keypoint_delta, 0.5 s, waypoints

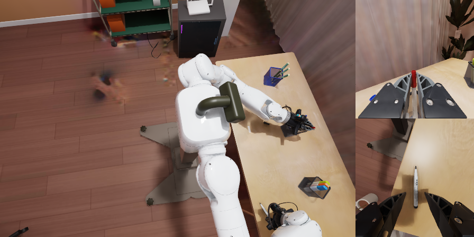R 483 1007 -178, 0 100 0, 87 0 50, 44. L 731 917 270, 94 16 -31, -33 7 -94, 11. Camera 1060, 0 94 33, 100 0 0

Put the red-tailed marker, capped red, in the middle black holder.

R500500500496500498504500502 L499511500496500490503500511
